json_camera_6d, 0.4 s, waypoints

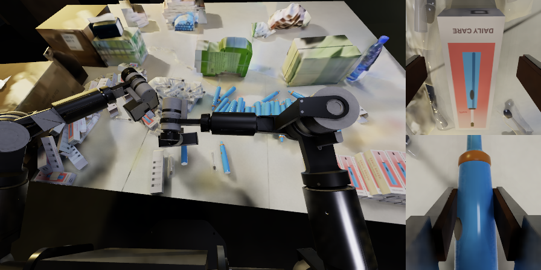R -89 32 724, 1 9 100, 100 -9 0, 23. L -278 -84 794, -10 40 91, -66 65 -36, 61. Base. Head 0 46. Camera 686, -5 -52 -85
{"right": {"position": [-0.089, 0.032, 0.724], "rotation": [-0.089, -0.992, 0.093, 0.996, -0.089, 0.002], "gripper": 0.023}, "left": {"position": [-0.278, -0.084, 0.794], "rotation": [0.742, 0.641, -0.197, -0.663, 0.654, -0.365], "gripper": 0.061}, "base": [0.000, 0.000, 0.000], "head": [0.000, 0.798]}

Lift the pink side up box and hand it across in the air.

{"right": {"position": [-0.100, 0.095, 0.695], "rotation": [-0.105, -0.992, 0.065, 0.994, -0.105, 0.009], "gripper": 0.000}, "left": {"position": [-0.278, -0.084, 0.794], "rotation": [0.742, 0.641, -0.197, -0.662, 0.655, -0.365], "gripper": 0.062}, "base": [0.000, 0.000, 0.000], "head": [0.000, 0.797]}
